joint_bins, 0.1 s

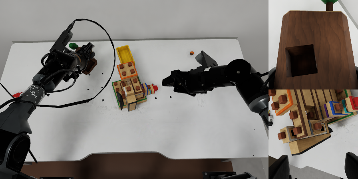R joints 12 83 -66 45 58 0, 299 -117 262, 26 67 -70, -2 -72 -69, 57. L joints -16 100 -78 14 39 -75, 445 197 192, 55 -5 -83, 62 -65 45, 72. Camera -1 4 850, 44 0 -90, -2 -100 -1

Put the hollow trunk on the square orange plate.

124 127 128 139 134 132 191 127 118 135 110 126 137 79
